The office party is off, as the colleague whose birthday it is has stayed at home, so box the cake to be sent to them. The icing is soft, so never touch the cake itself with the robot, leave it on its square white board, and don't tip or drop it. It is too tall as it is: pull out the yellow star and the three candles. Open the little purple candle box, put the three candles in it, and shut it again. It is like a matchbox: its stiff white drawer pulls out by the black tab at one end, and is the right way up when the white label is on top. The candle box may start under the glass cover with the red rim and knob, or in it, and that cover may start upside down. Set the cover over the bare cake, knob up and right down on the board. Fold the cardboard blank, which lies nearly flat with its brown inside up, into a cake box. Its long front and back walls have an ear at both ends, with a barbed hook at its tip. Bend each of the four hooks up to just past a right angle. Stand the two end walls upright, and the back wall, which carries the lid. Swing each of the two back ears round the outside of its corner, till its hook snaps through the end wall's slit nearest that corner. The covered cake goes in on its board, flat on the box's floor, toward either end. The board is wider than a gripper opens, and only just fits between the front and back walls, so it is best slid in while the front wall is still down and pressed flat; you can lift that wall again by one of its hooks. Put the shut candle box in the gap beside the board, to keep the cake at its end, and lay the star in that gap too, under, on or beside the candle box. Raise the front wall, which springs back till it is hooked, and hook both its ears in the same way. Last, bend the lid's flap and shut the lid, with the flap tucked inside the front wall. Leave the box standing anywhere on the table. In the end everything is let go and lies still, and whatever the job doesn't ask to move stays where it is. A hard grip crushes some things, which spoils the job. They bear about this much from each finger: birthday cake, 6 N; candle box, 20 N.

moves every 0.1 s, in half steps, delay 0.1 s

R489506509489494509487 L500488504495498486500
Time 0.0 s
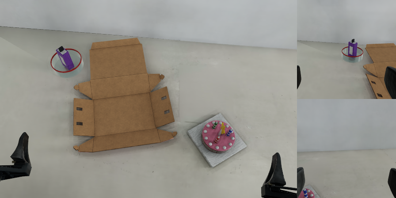C559 R579624289525508597597499475100 L418627300499515599600502501099

R478512518477488516487 L499476508489494473500
R470514525468484523481 L499466514484492461488
R467512527466484525487 L502458518483490453488
R467514527464486526482 L502460522483490453494
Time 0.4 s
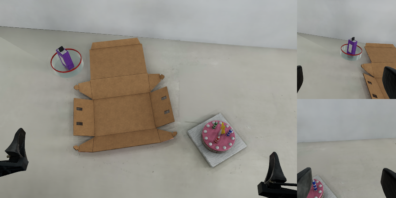C559 R576627291518522596598504481079 L417624302498522597599491504092

R467516529462488524487 L502462524483488453500
R467520531460490520481 L505464526483488453488
R465522534460492518487 L505466530483488453488
R463526536457496516470 L505466534483486453493
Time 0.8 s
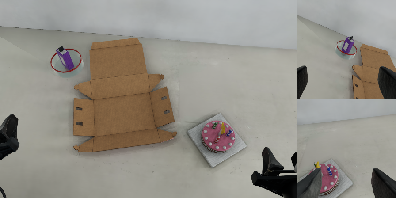C559 R570631295507544590598514486056 L418618305499532595594468512080

R463528538457498510475 L505468536483486453500
R464532542456502504487 L506470540484484455488
R466534547456506500500 L506472542484484455488
R463540552459508494500 L504476544484484457493
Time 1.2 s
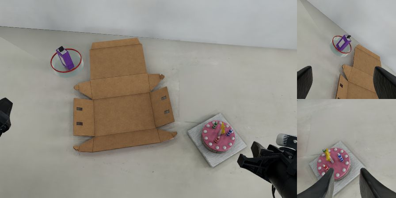C559 R563637301501566575597517484029 L418613311500541591581447524069

R457544554461510490500 L506478544484484461500
R466532542473508489500 L505484534489490473500
R466532542479510486500 L507486531491490473500
R462538544482508482500 L505488532490490477500
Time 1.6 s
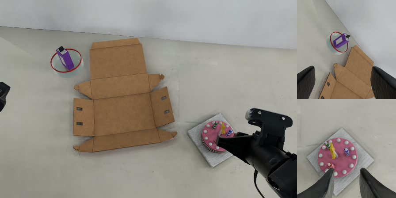C559 R556644308506580559597509478029 L419611317502549587568435535065

R455542549482510480500 L505486534489488473500
R471528535488508485500 L506486542487486467488
R488510519495506490500 L507488550484486463488
R501500508 L507490556484484459494
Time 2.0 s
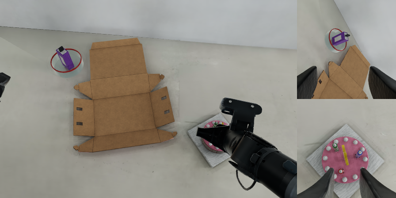C559 R550650313515584552597499474029 L419609323503554584555429544057

R503498506 L508492558484480457500
R503498506 L508496560482480458488
R503498506 L506500562482478458488
R502498504 L506504562482480460493
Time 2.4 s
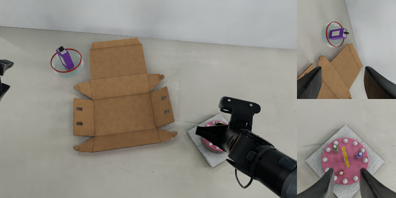C559 R550650314516584551596498473029 L420609332508562578534425556046

L506506562482478460500
L506508564482478460488
L506510564480478460488
L506514564480478462493
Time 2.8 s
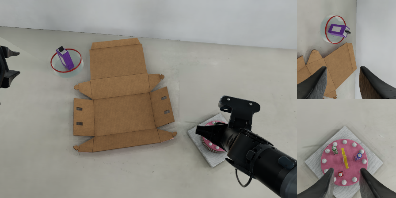C559 R550650314517584551596497473029 L420611343512568572511427567035

L506518564480478462500
L506522564480476462500
L504524562480476462500
L504526562478476462500
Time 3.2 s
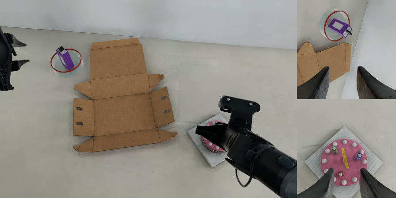C559 R550650314517584551596497473029 L421615353517573566488435575031

L506530562478476462500
L506534560478476462500
L506536560478476462500
L506538558478476462500
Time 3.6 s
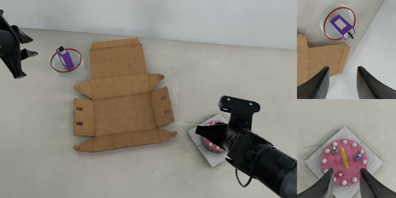C559 R550650314517584551596497473029 L420621364523577559466449579031

L505540556478476462500
L505544554476476464500
L507548554476476464500
L507546548477476466500
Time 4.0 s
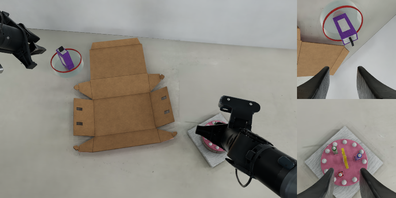C559 R550650314517584551596497473029 L420630373530579553447468579031

L506542540479478470500
L505532532484482475500
L506516520490490483500
L506512516492492485500
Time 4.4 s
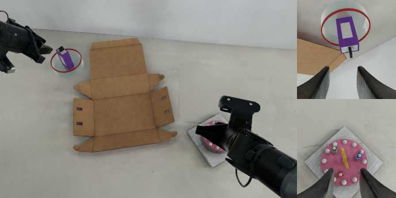C559 R550650314517584551596497473029 L420638380535580548435484574031

L506510516493492487500
L506512516493492487500
L505512512493492487500
L505510512493494489500
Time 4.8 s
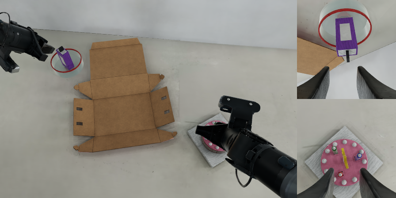C559 R550650314517584551596497473029 L420641382537580547431490572031

L503508512493494489500
L505508512493494489500
L505506510495494490500
L505502506495496492500
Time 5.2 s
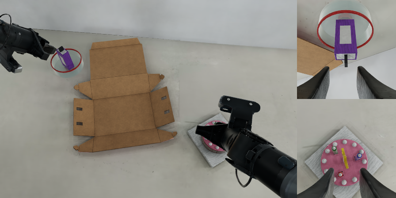C559 R550650314517584551596497473029 L420643384539580545428496570031

L504496504497498494500
L504492502
L504492502
L504494502
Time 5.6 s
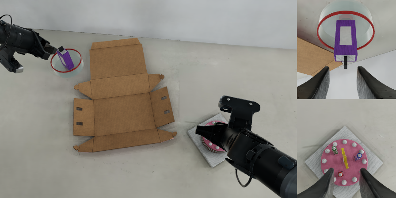C559 R550650314517584551596497473029 L420644384540580545428498569031

L502496502
L502498500
hold
hold
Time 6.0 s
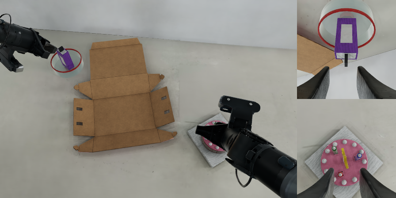C559 R550650314517584551596497473029 L420643384541580545427499569031

hold
R501506506500484500500 L505508512500496500500
R503510514500470500500 L512516521500494500500
R504514518500458500495 L517524527
R502518516500454502495 L519528526
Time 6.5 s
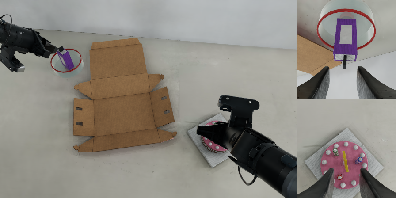C559 R551651316513584552598496482028 L421645385541580544426501567031

R500524516500468504495 L518528524502500502495
R497528514502484504500 L516524521504500504495
R499530512 L514518519
R501524506 L512510515
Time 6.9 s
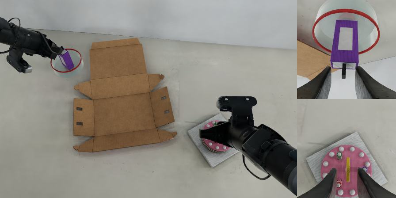C559 R550654319504584554600497498023 L423650388541580544425501567027

R503520506 L509504511504500502495
R503518506 L507500507504500502495
R503520506 L505498508
R502522504 L505498508
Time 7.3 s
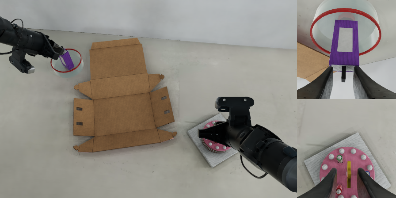C559 R550657320503584554600497498023 L423651389540580544425501566023

R502522504 L505498506
R502520504 L504498504
R502514500 L504498502
R502510498
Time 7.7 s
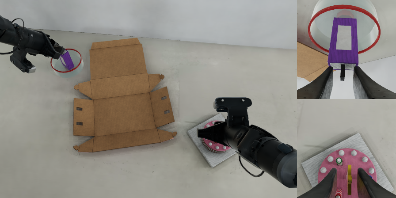C559 R550659322504584554600497498023 L424651390540580546425500566023

R502506496
R504506496
R504506496
R504506496 L500500498498500500495
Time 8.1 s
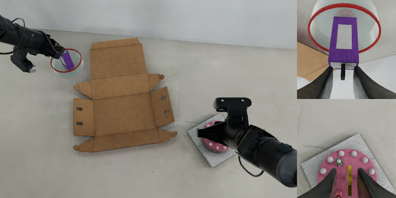C559 R550660322503584554600497498023 L424651390540580546425499566023

R502504496 L500500498498500500495
L500500500500500500495
hold
hold
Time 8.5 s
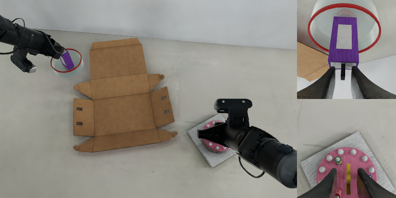C559 R551660321503584554600498498023 L424651390540580546425499566017

hold
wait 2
R500500500500500500495 L500500500500502500495
R500500500500498500495 L500500500500502500495
R500500500500500500494 L500500500500500500495
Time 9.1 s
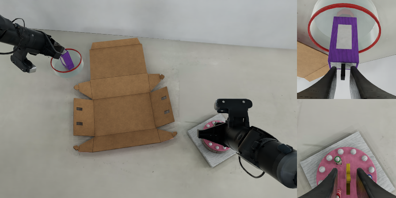C559 R551661321503584554600498498020 L424651390540580546425499566013

R500500500500500500494 L500500500500500500495
R500500500500500500494 L500500500500500500495
R500500500500500500495
R500500500500500500495
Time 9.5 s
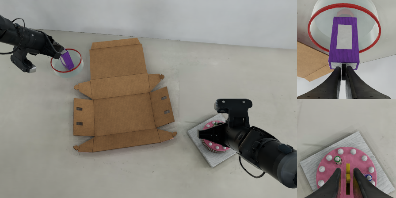C559 R551661321503584554600498498012 L424651390540580546425499566005

R500500500500500500495
R500500500500500500495
hold
hold
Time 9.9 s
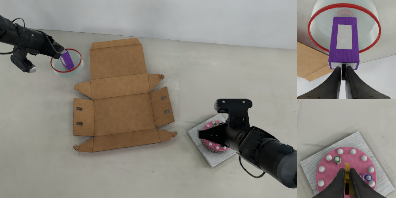C559 R551661321503584554600498498004 L424651390540580546425499566005

hold
R498500500500500500507
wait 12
R502486500 L500476500
R502472500 L500452500
R500460500 L498432500
R500450502 L498420500
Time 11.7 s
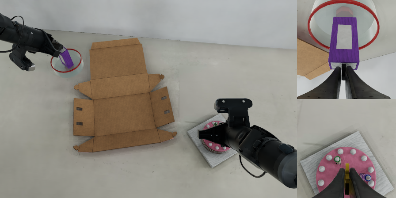C559 R551659321503585553600497499004 L424648390540580546425499567005

R478440506504492498500 L496426476507500505500
R455434508505484493500 L491438453515502511500
R441432512507478491500 L490452439517504514500
R429446513507478491500 L486472435522504516500
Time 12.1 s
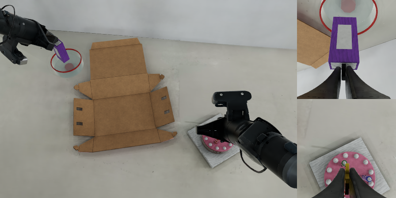C559 R547652322503584554600495504004 L424636385538579548427495568005

R421462514507478491500 L483486433524502516500
R415472514507476491500 L483494429526502516500
R443484512505484493500 L486496455519500512500
R443492514505486491500 L482498456519500512500
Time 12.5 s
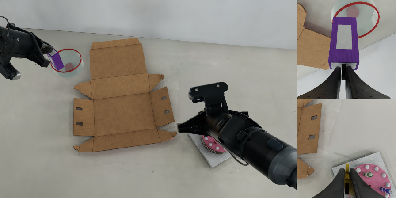C559 R534646324499582557598490517004 L425634373534577554431481570005

R435494514505484491500 L479502446521500512500
R419496518505480489500 L477506432524502516500
R441494514505486493500 L481504454517500512500
R441496514505486493500 L484498481521520526500
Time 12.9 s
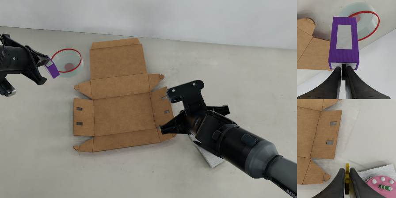C559 R523646326497581558595484527004 L424634362531573561435470570005

R433500513505484491500 L486496499524540542500
R419502518505480489500 L486496501530556557500
R441500512505484493500 L486498501522540542500
R441500512505484493500 L488498501522542542500
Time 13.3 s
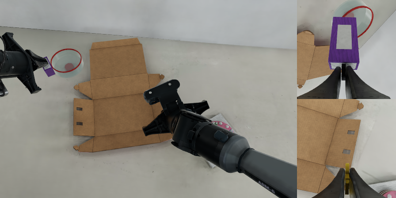C559 R512647328495580560591480536004 L424634361531571563460450577005

R433504515505482491500 L488500501523548548500
R419506518507478489500 L488500501528560558500
R441502512505484491500 L488500501520542542500
R471498507509454465500 L488500499525554554500
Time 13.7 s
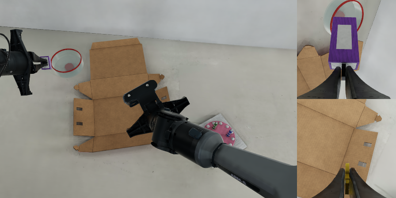C559 R501649330492579561586475544004 L424634361532571563497435576005

R492494505514424438500 L490500499533570567500
R498492504518398418500 L490500499541592586500
R500492504520390412500 L488500501545598594500
R498492504519388410500 L488498501545600594500
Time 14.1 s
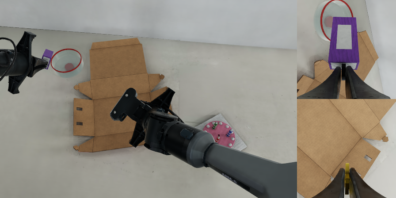C559 R499649330491578562550450571004 L424635360533572561551432553005

R500492504519388410500 L488498501545600594500
R500492504518398418500 L485506473539566571500
R500492504515408426500 L482514443531536545500
R500492504514422436500 L479518430525512526500
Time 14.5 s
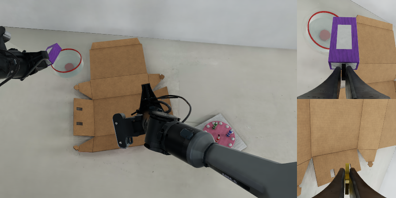C559 R498649331489578562474438574004 L424636357532572562591459501005

R501492506514424438500 L477524432524502520500
R501492506512422439500 L477532434526500520500
R501492506512428441500 L478536440524500518500
R471498509510444457500 L480522464517498512500
